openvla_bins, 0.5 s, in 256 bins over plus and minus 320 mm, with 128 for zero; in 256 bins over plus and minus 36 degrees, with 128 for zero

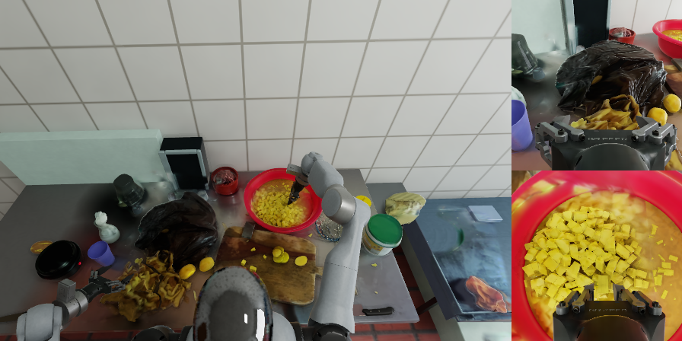R 168 154 1319, -24 61 75, 24 -71 66, 29. L -509 379 1002, 29 -17 94, 94 22 -25, 102. Camera 1173, -1 -68 -74

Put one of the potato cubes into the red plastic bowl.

113 136 96 128 133 131 74 128 128 128 128 128 128 255
